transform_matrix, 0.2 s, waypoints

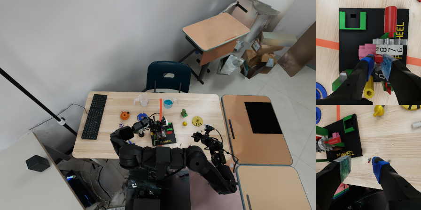R 215 -236 210, 57 33 -75, -1 -91 -41, 28. L 280 -3 121, 11 -50 -86, -98 -19 -1, 10. Camera -172 31 1268, 50 0 -87, 3 -100 2
right matrix: 0.821 -0.008 0.571 0.215 -0.240 -0.912 0.333 -0.236 0.518 -0.410 -0.751 0.210; gripper: 0.028
left matrix: 0.153 -0.982 0.106 0.280 -0.845 -0.186 -0.501 -0.003 0.512 -0.012 -0.859 0.121; gripper: 0.010

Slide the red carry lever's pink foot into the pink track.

right matrix: 0.821 -0.008 0.570 0.215 -0.240 -0.912 0.333 -0.236 0.517 -0.410 -0.751 0.210; gripper: 0.029
left matrix: 0.154 -0.983 0.103 0.280 -0.845 -0.185 -0.502 -0.003 0.512 -0.010 -0.859 0.121; gripper: 0.000
